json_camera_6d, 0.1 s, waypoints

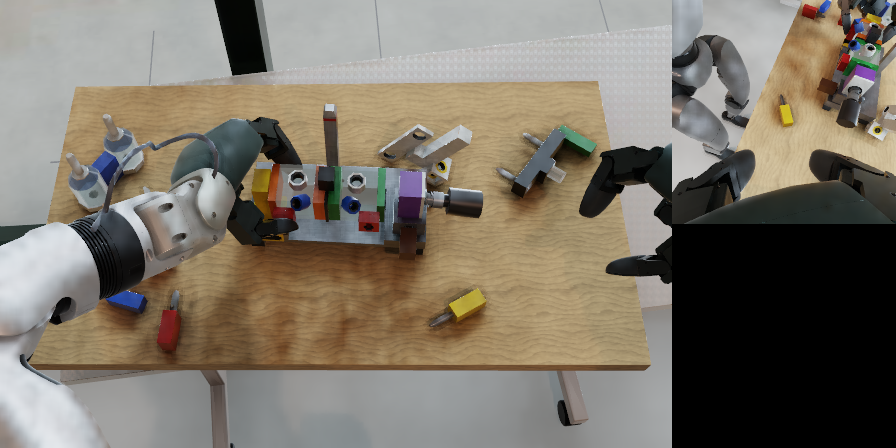R 226 10 636, -66 45 60, -28 -89 35, 42, tips -28 53 125, -26 102 122, -53 37 50. L -42 -29 735, 74 34 58, 5 -89 45, 53, tips 22 49 121, 24 111 119, 49 35 46. Camera 803, -3 -46 -89
{"right": {"position": [0.226, 0.010, 0.636], "rotation": [-0.694, -0.061, -0.717, -0.285, -0.892, 0.351], "gripper": 0.042, "thumb": [-0.028, 0.053, 0.125], "index": [-0.026, 0.102, 0.122], "middle": [-0.053, 0.037, 0.050]}, "left": {"position": [-0.042, -0.029, 0.735], "rotation": [-0.673, 0.304, 0.674, 0.051, -0.890, 0.453], "gripper": 0.053, "thumb": [0.022, 0.049, 0.121], "index": [0.024, 0.111, 0.119], "middle": [0.049, 0.035, 0.046]}}

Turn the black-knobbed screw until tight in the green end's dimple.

{"right": {"position": [0.214, 0.002, 0.645], "rotation": [-0.673, 0.024, -0.739, -0.228, -0.958, 0.176], "gripper": 0.039, "thumb": [-0.028, 0.052, 0.125], "index": [-0.026, 0.102, 0.122], "middle": [-0.053, 0.037, 0.050]}, "left": {"position": [-0.042, -0.029, 0.735], "rotation": [-0.664, 0.307, 0.682, 0.051, -0.891, 0.452], "gripper": 0.008, "thumb": [0.022, 0.049, 0.121], "index": [0.024, 0.111, 0.119], "middle": [0.049, 0.035, 0.046]}}
